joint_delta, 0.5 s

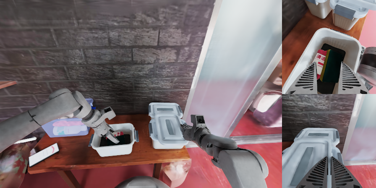R joints -95 -1 3 -144 1 -64 3, 368 -243 164, 82 1 -57, 1 -100 0, 9. L joints 46 59 33 -122 -18 69 -49, 329 174 119, 21 -35 -91, -87 -49 -1, 75. Base. Camera -113 24 703, 84 -1 -54, -1 -100 1

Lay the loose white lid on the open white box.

R526514443450483424460491 L639501264404435571559478 B500500500
